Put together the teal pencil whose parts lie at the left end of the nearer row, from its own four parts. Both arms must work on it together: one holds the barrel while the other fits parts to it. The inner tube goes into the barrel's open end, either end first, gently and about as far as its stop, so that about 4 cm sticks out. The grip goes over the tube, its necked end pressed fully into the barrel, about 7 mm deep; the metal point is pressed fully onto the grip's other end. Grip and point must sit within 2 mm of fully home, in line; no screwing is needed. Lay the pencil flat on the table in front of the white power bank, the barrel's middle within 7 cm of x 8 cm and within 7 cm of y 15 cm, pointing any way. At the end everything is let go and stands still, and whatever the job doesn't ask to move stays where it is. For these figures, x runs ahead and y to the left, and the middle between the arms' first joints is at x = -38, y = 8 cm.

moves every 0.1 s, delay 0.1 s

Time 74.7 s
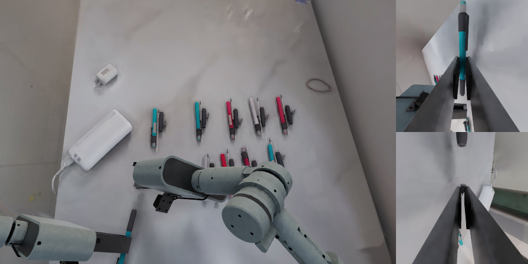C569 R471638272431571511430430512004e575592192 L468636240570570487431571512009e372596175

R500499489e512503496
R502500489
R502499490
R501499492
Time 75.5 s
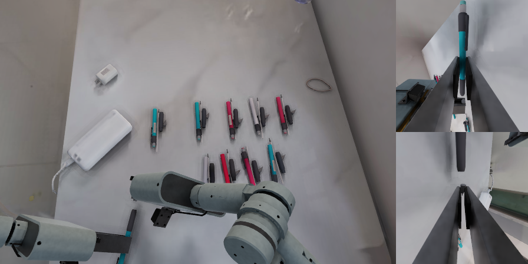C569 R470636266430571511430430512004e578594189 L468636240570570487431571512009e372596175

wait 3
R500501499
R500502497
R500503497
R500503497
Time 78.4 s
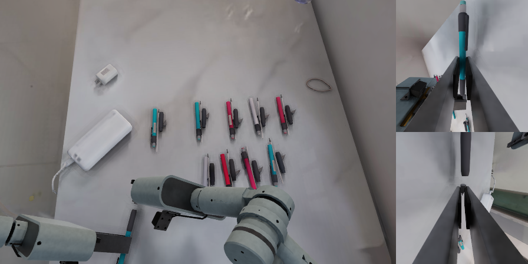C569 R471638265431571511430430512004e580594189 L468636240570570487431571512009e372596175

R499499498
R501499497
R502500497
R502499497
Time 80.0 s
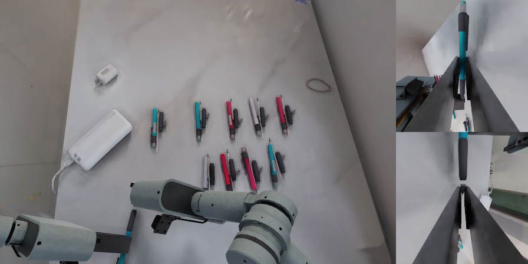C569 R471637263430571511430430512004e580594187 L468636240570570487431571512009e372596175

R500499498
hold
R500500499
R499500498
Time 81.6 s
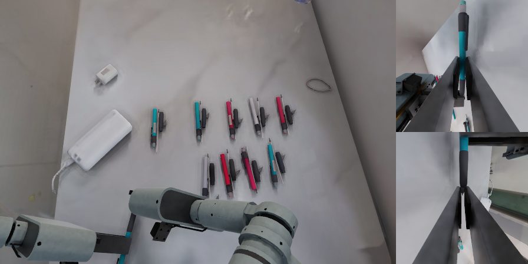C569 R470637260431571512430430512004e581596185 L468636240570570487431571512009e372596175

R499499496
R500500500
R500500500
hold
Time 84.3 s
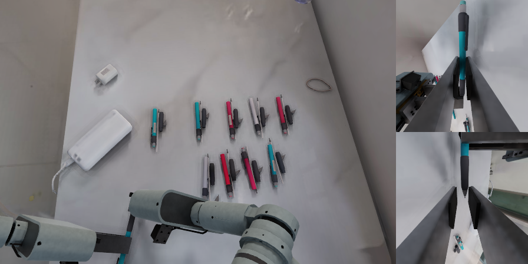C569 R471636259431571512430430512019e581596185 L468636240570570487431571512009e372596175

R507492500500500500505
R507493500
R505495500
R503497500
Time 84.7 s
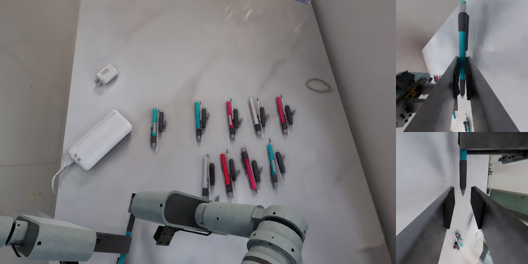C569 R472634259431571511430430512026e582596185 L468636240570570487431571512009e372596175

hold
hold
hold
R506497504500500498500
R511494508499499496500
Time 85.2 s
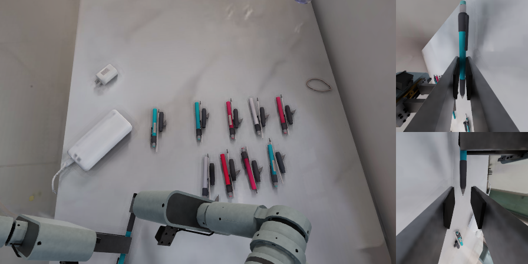C569 R474634258431572511429430512026e583595186 L468636240570570487431571512009e372596175

R521488516499498491500
R531483522498497488500 L500500501500500501492
R535479525498497487500 L499501506501500508492e499493515
R536478527499497486500 L498502510502500513492e504490523
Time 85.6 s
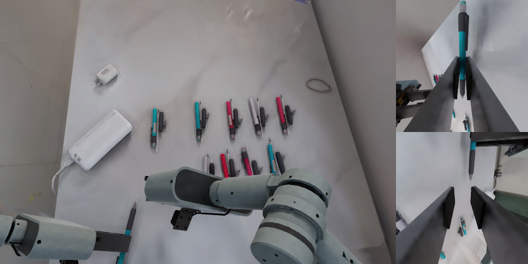C569 R484628265442581506420442511026e585588197 L468636241568572488429569511008e373596177

R534478526499497486500e497473533 L498502515504501520492
R533479525499498487500e495473530 L498503519506501525492
R522485518500498491500 L500502519506501523492
R514490512500498494500 L500504517505501522492e541489521
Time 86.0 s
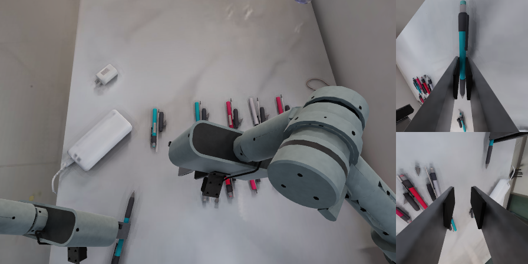C569 R499620276459591503409459509026e585577210 L466639248542590492411543515008e378590189

R507495506 L500505512503501515492e537496508
R501499501 L504505507502500507492
L501505503501500504492
L500504500
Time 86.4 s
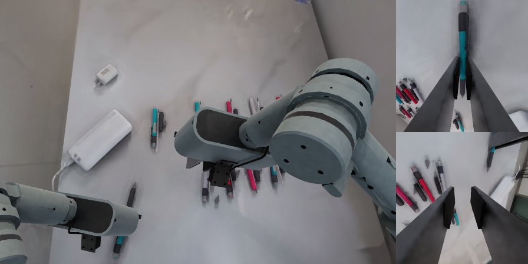C569 R502619278463593502407463508026e584574214 L465641252523597495404524517008e390588194

Le508505493
Le508505493
hold
hold
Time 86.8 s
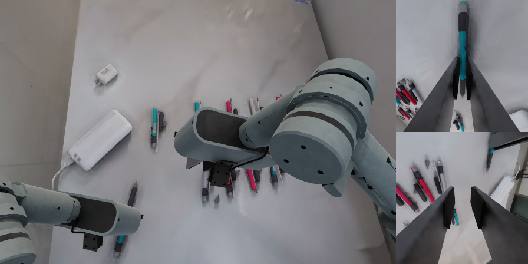C569 R502619278463593502407463508026e584574214 L465642253522597496404523517009e392588193

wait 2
L500501500
L500502500
L500503500e507504493
L500503500e508505492
L501503499
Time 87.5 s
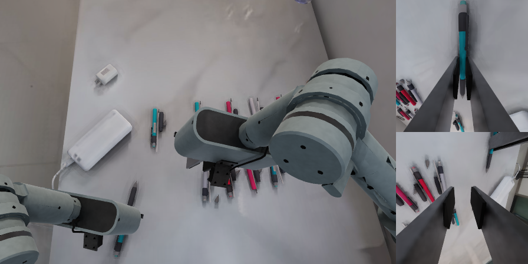C569 R502619278463593502407463508026e584574214 L465642253522597496404523517009e393589192

L500502500
L500502500
L500503500
L500500500
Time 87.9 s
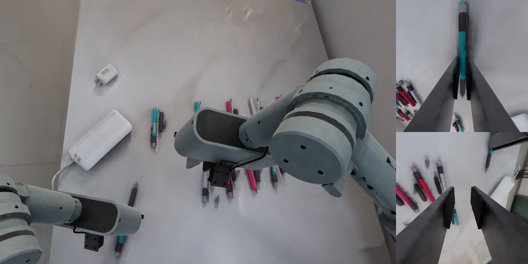C569 R502619278463593502407463508026e584574214 L466643252522597495404523517009e394589192

L500500500
hold
L500500500
L499499500
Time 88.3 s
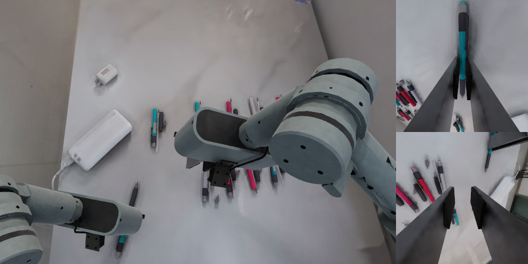C569 R502619278463593502407463508026e584574214 L466643253523597495404523517009e394589192

L500498499
hold
hold
L500500500500500500506
hold
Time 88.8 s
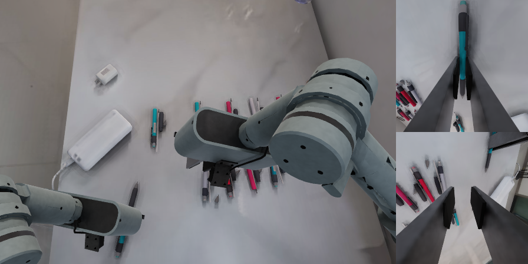C569 R502619278463593502407463508026e584574214 L466643252522597495404523517009e394589192

hold
hold
hold
L499500500500500500514
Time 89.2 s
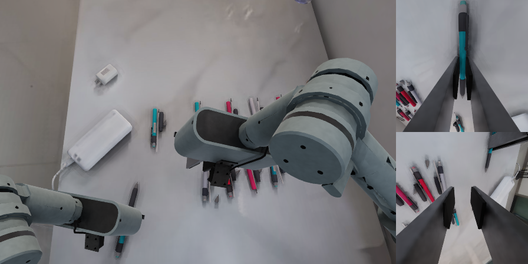C569 R502619278463593502407463508026e584574214 L466643252522597495404523517009e394589192

L500500500500500500505
L500499500500500500505
L500498500500500500508
L500493500500500500507
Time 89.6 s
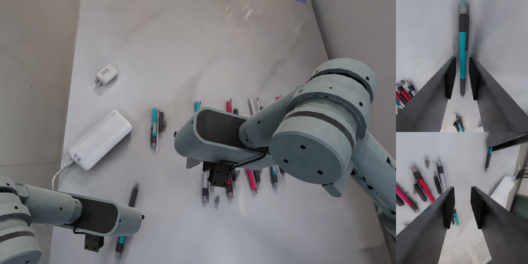C569 R502619278463593502407463508026e584574214 L466643252522597495404523517022e394589192

L500488500e506500499
L496479499e505500499
L494471497
L490466496
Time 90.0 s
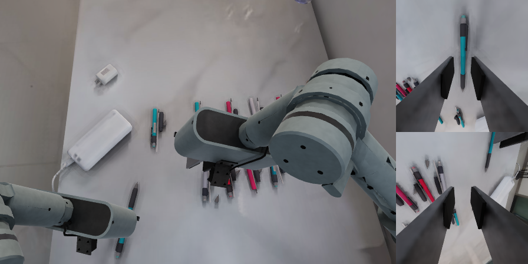C569 R502619278463593502407463508026e584574214 L464636251522597495404522517027e396589192

L487463494
L490473496
L494483499
L497492500
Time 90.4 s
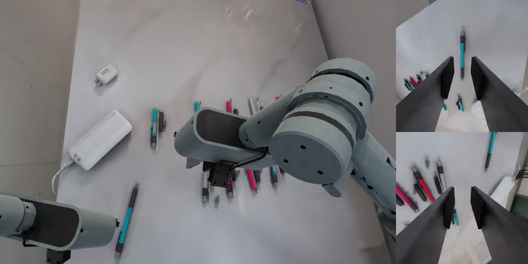C569 R502619278463593502407463508026e584574214 L460623249522597495404523517027e395588193

L500498500
hold
hold
hold
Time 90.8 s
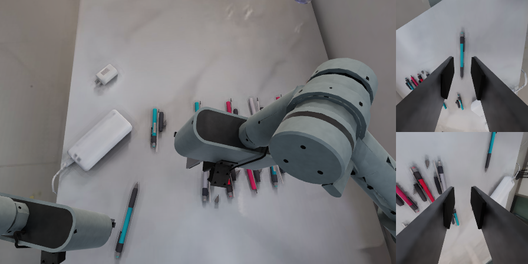C569 R502619278463593502407463508026e584574214 L460622249522597495404523517027e395588194

hold
hold
hold
hold
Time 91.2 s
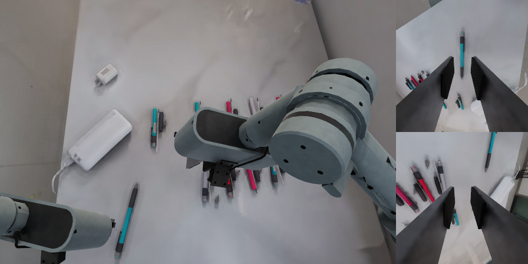C569 R502619278463593502407463508026e584574214 L460622249522597495404523517027e395588194

hold
hold
hold
hold
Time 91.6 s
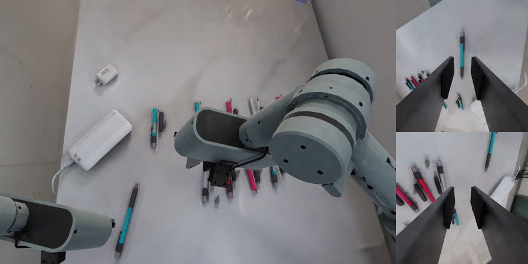C569 R502619278463593502407463508026e584574214 L460622249522597495404523517027e395588194

hold
hold
hold
hold
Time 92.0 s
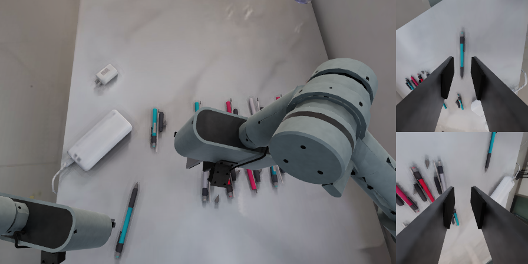C569 R502619278463593502407463508026e584574214 L460622249522597495404523517027e395588194

done
